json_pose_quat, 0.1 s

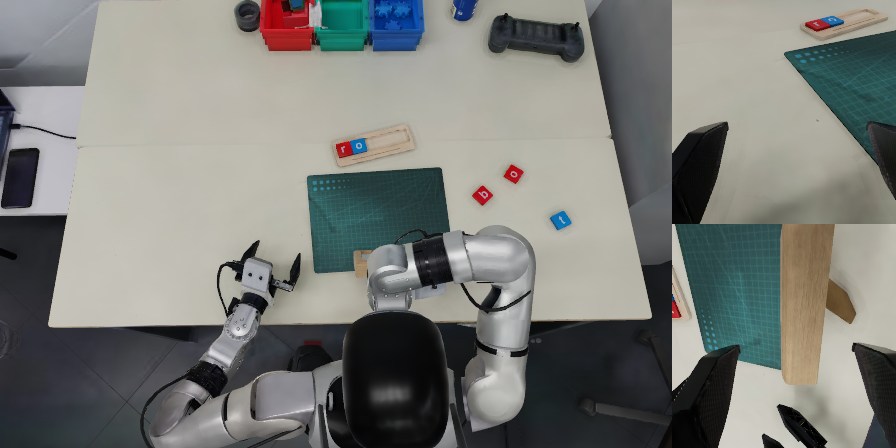R 208 -16 153, 43 -6 -90, -90 -3 -43, 64. L 271 186 57, 90 -34 -27, -35 -94 0, 82. Camera 19 59 1006, 31 1 -95, -2 -100 -2
{"right": {"position": [0.208, -0.016, 0.153], "rotation": [0.132, -0.696, 0.683, -0.178], "gripper": 0.064}, "left": {"position": [0.271, 0.186, 0.057], "rotation": [0.108, 0.784, -0.140, 0.595], "gripper": 0.082}}

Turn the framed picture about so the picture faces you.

{"right": {"position": [0.209, -0.016, 0.152], "rotation": [0.132, -0.693, 0.686, -0.179], "gripper": 0.066}}
